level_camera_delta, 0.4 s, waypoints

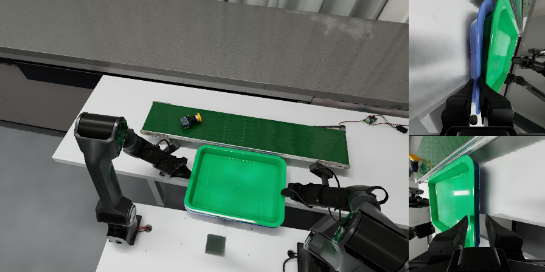R 268 804 325, -52 78 36, 80 59 -13, 36. L -61 828 407, 79 59 -17, 58 -80 -13, 8. Camera 866, -1 82 57, 100 1 0

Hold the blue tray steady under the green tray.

R504488500500504504501 L500500500500500500497
